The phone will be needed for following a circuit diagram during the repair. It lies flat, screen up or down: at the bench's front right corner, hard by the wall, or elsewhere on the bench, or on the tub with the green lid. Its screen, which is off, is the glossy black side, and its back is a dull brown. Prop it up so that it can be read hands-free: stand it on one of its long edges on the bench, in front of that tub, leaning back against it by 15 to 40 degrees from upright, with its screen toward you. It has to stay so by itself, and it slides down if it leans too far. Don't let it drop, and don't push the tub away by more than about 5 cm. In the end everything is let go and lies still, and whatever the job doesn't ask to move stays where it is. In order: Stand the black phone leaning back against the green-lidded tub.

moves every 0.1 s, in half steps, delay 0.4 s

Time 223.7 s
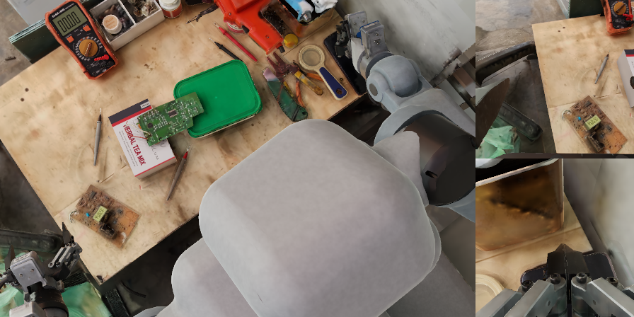C581 R556838382476573564594501534000e620751260 L406779257467559574591499542101e500734142

hold
R498504496
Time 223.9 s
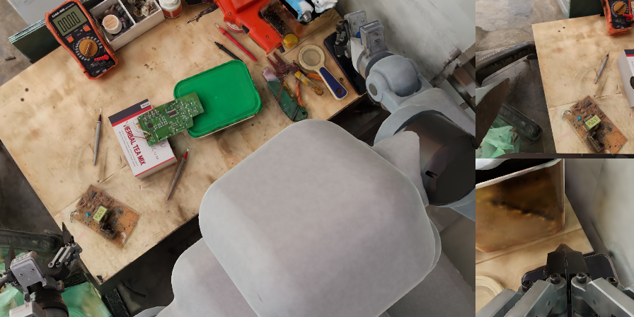C581 R556838383476573564594500534000e621751261 L406779257467559574591499542101e500734142

R493506496
R495506497
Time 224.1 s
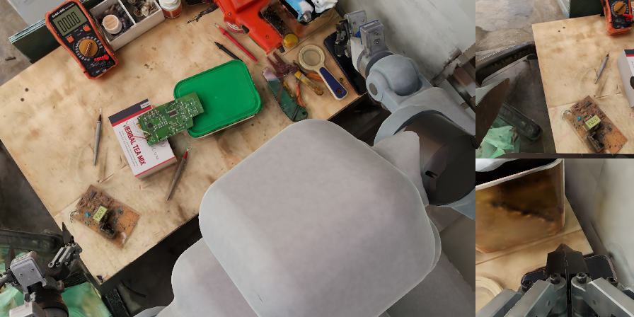C581 R556838383476573564594500535000e621750261 L406779257467559574591499542101e500734142

R496508500
R499510502
R497512501
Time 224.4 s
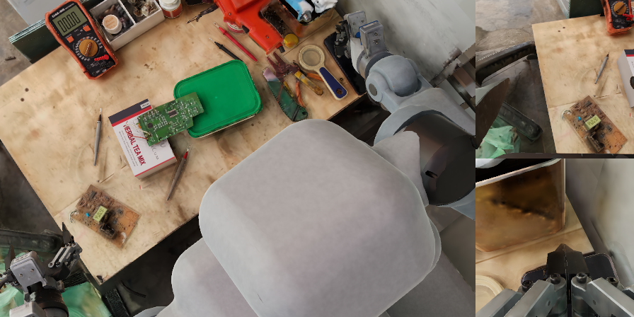C581 R556839382476573564594500535000e621751261 L406779257467559574591499542101e500734142

R497512501
R496514500
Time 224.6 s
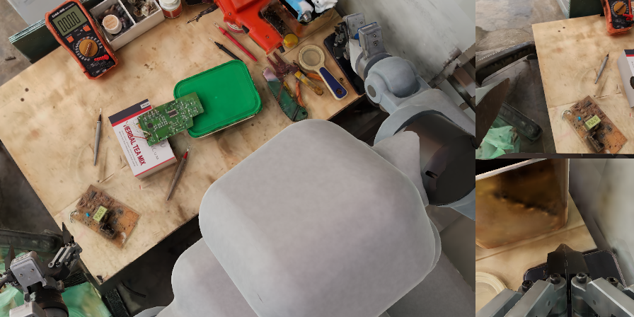C581 R556839382476573564594500535000e621751261 L406779257467559574591499542101e500734142

R498516496e503500511
R500500500
